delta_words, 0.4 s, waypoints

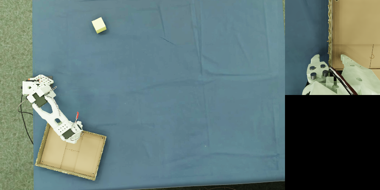R -212 1193 -37, 1 100 -1, -24 -1 -97, 39. Camera 1209, 3 100 8, 100 -3 0

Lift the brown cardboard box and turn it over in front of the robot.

R right 1 away 2 tipaway 0 close 21
